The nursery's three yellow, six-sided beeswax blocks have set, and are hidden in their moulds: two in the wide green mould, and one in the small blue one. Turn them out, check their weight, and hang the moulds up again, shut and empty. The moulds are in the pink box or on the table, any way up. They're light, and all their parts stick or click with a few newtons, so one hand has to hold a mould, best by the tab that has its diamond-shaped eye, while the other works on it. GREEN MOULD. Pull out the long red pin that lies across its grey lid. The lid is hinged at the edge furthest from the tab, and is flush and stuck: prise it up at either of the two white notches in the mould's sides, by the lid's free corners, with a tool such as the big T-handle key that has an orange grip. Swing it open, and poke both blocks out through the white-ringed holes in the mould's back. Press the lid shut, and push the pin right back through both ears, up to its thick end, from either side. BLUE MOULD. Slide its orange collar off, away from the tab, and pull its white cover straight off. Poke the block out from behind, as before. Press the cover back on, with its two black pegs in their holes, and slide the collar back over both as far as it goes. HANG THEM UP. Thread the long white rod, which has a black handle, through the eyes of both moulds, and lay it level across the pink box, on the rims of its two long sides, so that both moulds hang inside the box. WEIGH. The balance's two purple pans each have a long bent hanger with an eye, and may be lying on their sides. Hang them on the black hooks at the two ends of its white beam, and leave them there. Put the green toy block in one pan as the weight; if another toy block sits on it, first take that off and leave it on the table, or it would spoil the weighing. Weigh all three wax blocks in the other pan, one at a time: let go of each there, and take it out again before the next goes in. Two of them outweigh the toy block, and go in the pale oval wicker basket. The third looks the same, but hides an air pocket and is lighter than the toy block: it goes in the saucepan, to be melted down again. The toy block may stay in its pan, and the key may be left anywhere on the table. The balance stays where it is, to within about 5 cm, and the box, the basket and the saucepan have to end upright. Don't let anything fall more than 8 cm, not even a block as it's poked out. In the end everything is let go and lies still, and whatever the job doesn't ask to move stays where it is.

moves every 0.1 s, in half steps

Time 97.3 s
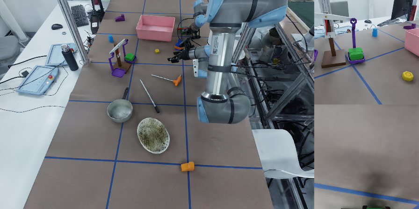C553 R576749639487577563402500480029 L527716516428552546554500584077

hold
hold
R500472500
R500444498498498498490
R499426488475492489490
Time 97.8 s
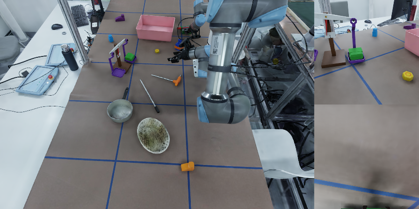C553 R576748639487576563402501480029 L527716516428552546554500584077

R499418480455486478490
R499420470432480467490
R496424462418476460490
R496428458410474456490
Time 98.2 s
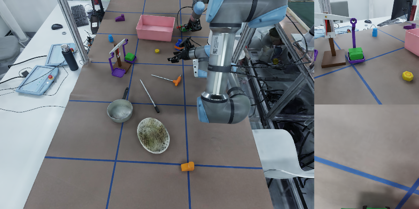C553 R576739636494590543404507472029 L527716516428552546554500584077

R498430454406472454490
R498438452402472454490
R498442452402470454490
R500454454400470454490
